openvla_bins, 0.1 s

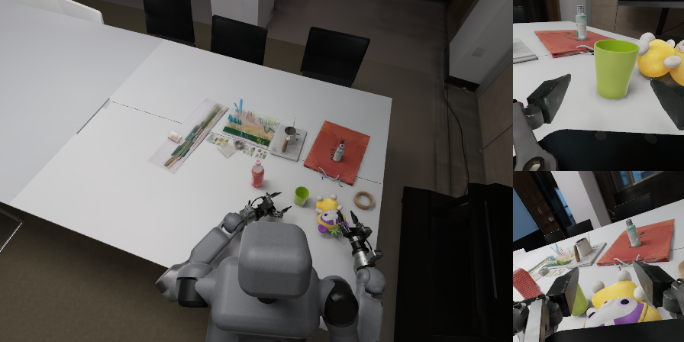R 398 186 1201, -13 -78 61, 95 8 31, 64. L 147 144 1348, 85 -33 40, 50 73 -46, 87. Camera 1289, 2 -54 -84

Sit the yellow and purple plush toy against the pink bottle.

129 134 130 130 123 135 157 118 127 128 128 128 128 253
